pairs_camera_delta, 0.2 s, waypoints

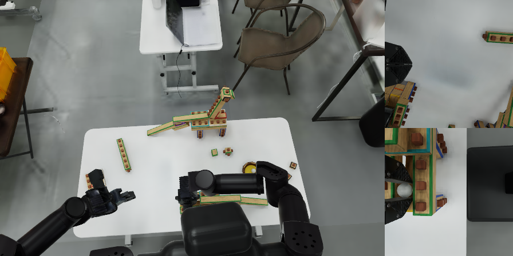R -20 352 1315, 1 45 89, -100 6 -2, 23. L -264 300 1231, 35 13 93, 81 -53 -23, 0. Camera 1464, -1 -45 -89

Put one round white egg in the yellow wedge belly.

R: position x=+1 y=+5 z=+8 rotation rx=-0.1 ry=+0.0 rz=-0.2 grip=-6 | L: position x=+0 y=+0 z=+0 rotation rx=+0.0 ry=+0.0 rz=+0.1
